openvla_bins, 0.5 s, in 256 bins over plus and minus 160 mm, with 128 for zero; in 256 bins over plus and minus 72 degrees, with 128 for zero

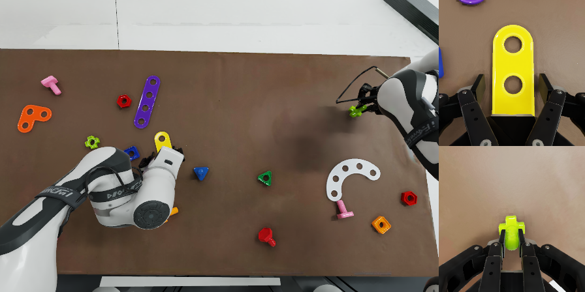R 498 -134 746, -2 16 99, 76 65 -9, 21. L -193 21 754, -16 -35 92, 96 -27 7, 70. Camera 760, 2 -15 -99

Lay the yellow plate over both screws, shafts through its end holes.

85 142 108 128 126 113 0 128 127 126 128 128 128 169
